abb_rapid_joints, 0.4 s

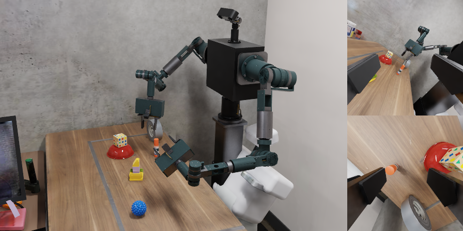R joints -43 84 43 -90 38 110 2, 440 -102 175, 10 7 -99, 78 -63 4, 65. L joints -100 -70 94 -81 -119 83 56, 480 272 236, 10 -99 14, -82 -1 57, 80. Camera 944 1675 914, -32 -88 -34, -94 34 0
T_ROB_R: MoveAbsJ [-43.1,84.0,42.8,-90.4,38.2,109.9,2.4], vmax, fine, tool0;
T_ROB_R: g_MoveTo 64.6;
T_ROB_L: MoveAbsJ [-99.7,-69.6,94.2,-80.7,-118.8,83.4,56.2], vmax, fine, tool0;
T_ROB_L: g_MoveTo 80.0;

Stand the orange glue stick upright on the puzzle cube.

T_ROB_R: MoveAbsJ [-42.7,89.8,37.7,-83.6,38.6,111.7,-2.4], vmax, fine, tool0;
T_ROB_R: g_MoveTo 64.7;
T_ROB_L: g_MoveTo 79.2;
